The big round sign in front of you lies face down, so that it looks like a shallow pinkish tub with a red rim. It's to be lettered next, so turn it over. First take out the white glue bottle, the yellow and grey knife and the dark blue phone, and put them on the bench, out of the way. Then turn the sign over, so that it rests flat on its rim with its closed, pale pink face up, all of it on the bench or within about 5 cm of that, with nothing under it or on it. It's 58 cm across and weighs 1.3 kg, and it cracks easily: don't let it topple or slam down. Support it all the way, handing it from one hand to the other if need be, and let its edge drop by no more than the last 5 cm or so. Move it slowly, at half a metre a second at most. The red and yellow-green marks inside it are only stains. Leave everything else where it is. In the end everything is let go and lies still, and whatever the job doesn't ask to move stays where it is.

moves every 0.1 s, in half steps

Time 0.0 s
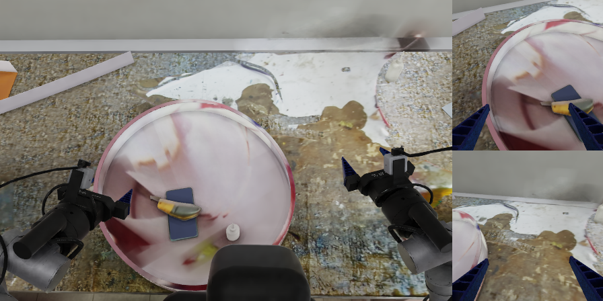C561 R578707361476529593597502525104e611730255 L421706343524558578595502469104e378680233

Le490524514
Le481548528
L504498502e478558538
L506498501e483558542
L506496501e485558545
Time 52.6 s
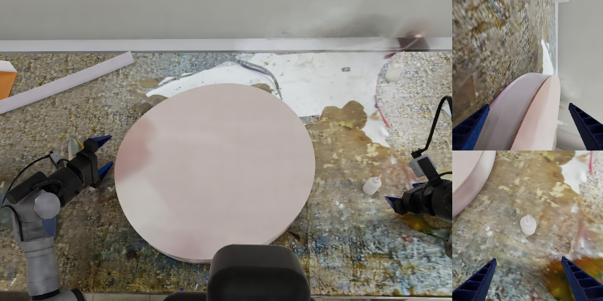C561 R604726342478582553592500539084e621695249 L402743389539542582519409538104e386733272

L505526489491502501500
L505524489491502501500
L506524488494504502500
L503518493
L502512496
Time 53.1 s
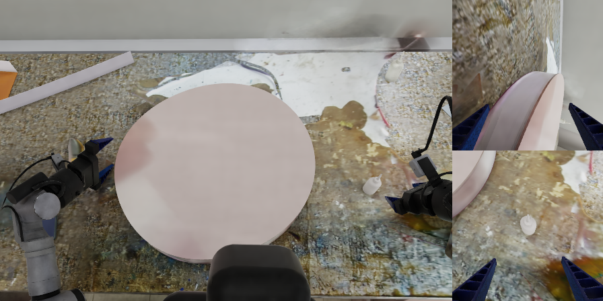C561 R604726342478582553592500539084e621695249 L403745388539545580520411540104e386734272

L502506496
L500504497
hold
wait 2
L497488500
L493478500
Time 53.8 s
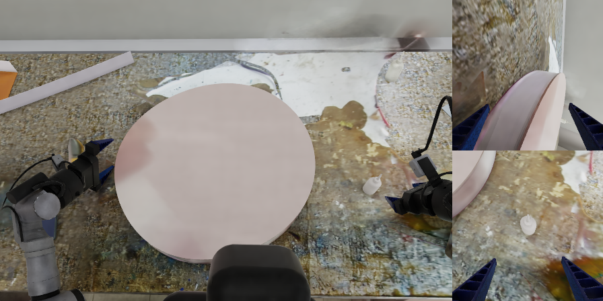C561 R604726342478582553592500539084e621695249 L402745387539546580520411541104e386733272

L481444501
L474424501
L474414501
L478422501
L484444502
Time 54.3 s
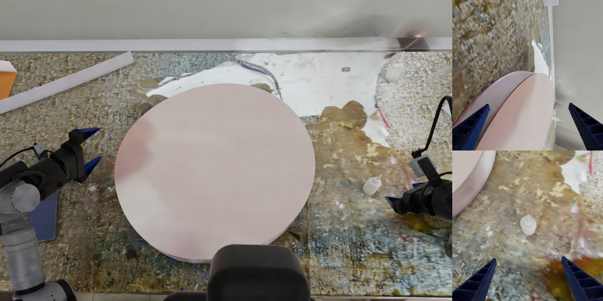C561 R604726342478582553592500539084e621695249 L397728387539545580520411541104e382724275

L490464503
L496484501
L498490501
hold
hold
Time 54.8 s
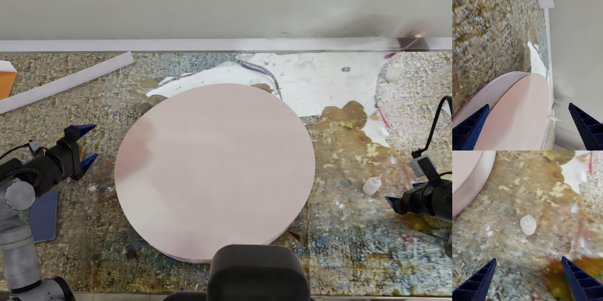C561 R604726342478582553592500539084e621695249 L397725387539545580520411541104e381722276

hold
hold
hold
hold
hold
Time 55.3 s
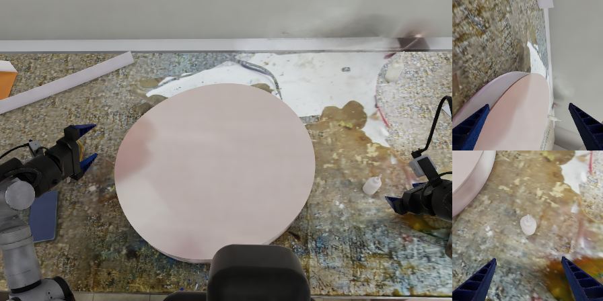C561 R604726342478582553592500539084e621695249 L397725387539545580520411541104e381722276

hold
hold
hold
hold
hold
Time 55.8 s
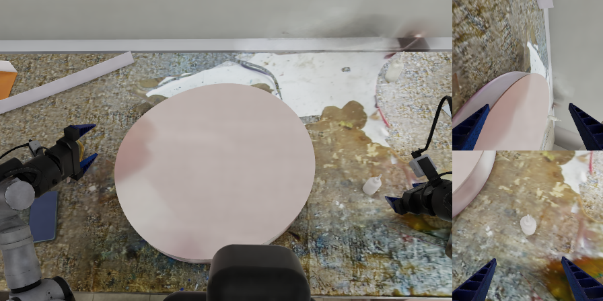C561 R604726342478582553592500539084e621695249 L397724387539545580520411541104e381722276

done
